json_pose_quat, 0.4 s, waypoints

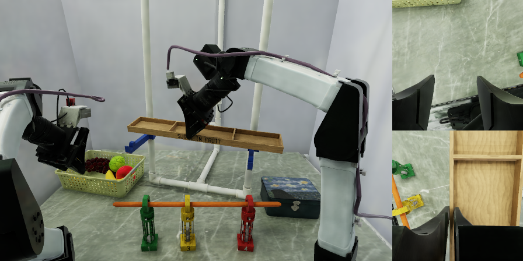R 259 28 297, 22 67 -71, 97 -23 9, 4. L 173 332 230, 65 -16 -74, -24 -97 0, 52. Camera -321 -11 520, 94 3 -35, 3 -100 0
{"right": {"position": [0.259, 0.028, 0.297], "rotation": [0.202, -0.715, -0.588, -0.320], "gripper": 0.004}, "left": {"position": [0.173, 0.332, 0.230], "rotation": [0.042, 0.926, -0.113, 0.358], "gripper": 0.052}}

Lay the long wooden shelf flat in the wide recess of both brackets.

{"right": {"position": [0.270, 0.035, 0.304], "rotation": [0.213, -0.721, -0.580, -0.315], "gripper": 0.000}, "left": {"rotation": [0.042, 0.926, -0.113, 0.359]}}
